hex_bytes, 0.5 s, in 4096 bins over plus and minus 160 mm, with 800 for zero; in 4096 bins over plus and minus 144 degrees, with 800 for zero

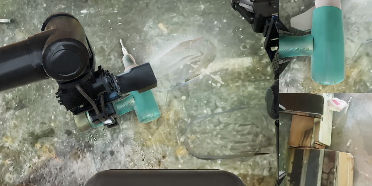R 225 737 407, -14 28 95, 99 -2 15, 98. L -117 833 131, 8 100 -5, 34 -8 -94, 42. Camera 857, -5 98 21, 100 6 0

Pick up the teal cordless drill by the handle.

8DF7C26CF8418136AD73E88F6467947FE7AB968FFF
